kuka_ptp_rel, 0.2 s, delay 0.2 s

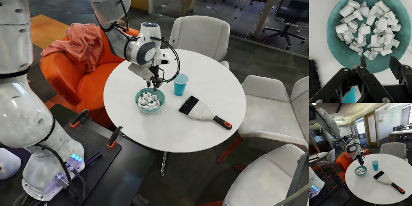R joints -14 24 1 -133 -7 157 6, 507 -117 122, -1 -2 -100, 26 97 -2, 45. Camera -67 -420 756, 58 29 -76, 45 -89 0

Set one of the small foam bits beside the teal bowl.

GRIP(44.2)
